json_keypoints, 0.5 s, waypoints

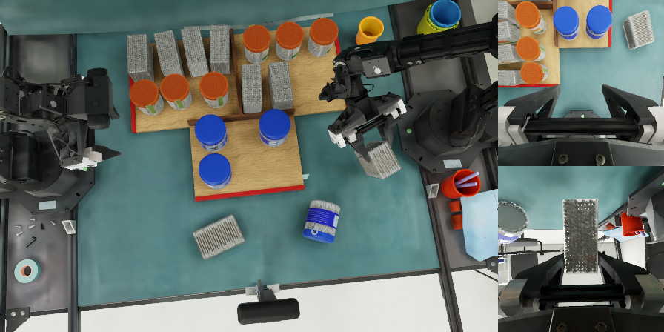R -59 -269 132, -72 -35 -60, 39 -92 6, 45. L 1 247 247, -1 -40 -92, -100 0 1, 66. Camera -236 12 930, 21 -1 -98, -10 -99 -1
{"right": {"points": [27.5, -227.8, 204.7, -71.3, -239.4, 130.0, -45.8, -299.4, 134.3]}, "left": {"points": [1.3, 294.6, 356.9, -42.5, 246.7, 247.1, 43.6, 246.7, 246.6]}}

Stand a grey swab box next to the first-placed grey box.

{"right": {"points": [67.4, -191.2, 300.9, 39.0, -183.5, 182.5, 47.3, -226.2, 185.8]}, "left": {"points": [1.0, 294.6, 356.8, -43.0, 246.8, 247.0, 43.8, 246.8, 246.5]}}
